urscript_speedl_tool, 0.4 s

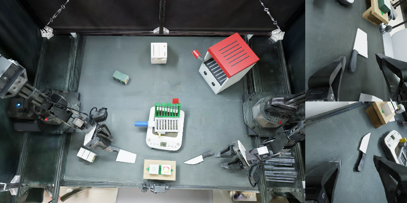R 274 941 41, -82 53 -21, -54 -64 55, 56. L -180 940 109, 74 53 -42, 3 -65 -76, 55. Camera 990, 0 95 30, 100 0 0

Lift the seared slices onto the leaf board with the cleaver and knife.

speedl(in_tool([0.058, 0.070, -0.122, -0.01, -0.01, -0.01]), a=5) # right
rq_move(27) # right
speedl(in_tool([0.031, 0.034, -0.094, 0.00, 0.01, -0.01]), a=5) # left
rq_move(24) # left
